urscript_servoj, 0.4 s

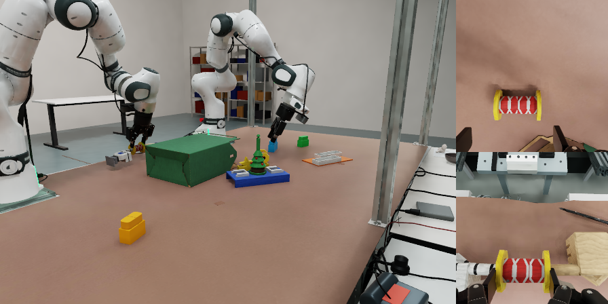R joints 33 30 54 -130 -6 147 -90, -52 16 80, -37 1 -93, 2 100 1, 60. L joints -31 17 22 -125 -29 117 -27, 442 370 100, -36 -26 -90, 58 -81 0, 89. Camera 1120 -907 397, -57 79 -24, 81 58 0
servoj([0.5777, 0.5274, 0.9472, -2.2624, -0.1095, 2.5689, -1.5775]) # right
rq_move(83) # right
servoj([-0.5440, 0.3026, 0.3834, -2.1767, -0.4988, 2.0437, -0.4665]) # left
rq_move(0) # left

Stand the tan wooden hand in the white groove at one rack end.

servoj([0.3985, 0.3971, 1.1483, -2.2357, 0.0321, 2.4005, -1.6153]) # right
rq_move(196) # right
servoj([-0.5443, 0.3026, 0.3834, -2.1771, -0.4988, 2.0446, -0.4665]) # left
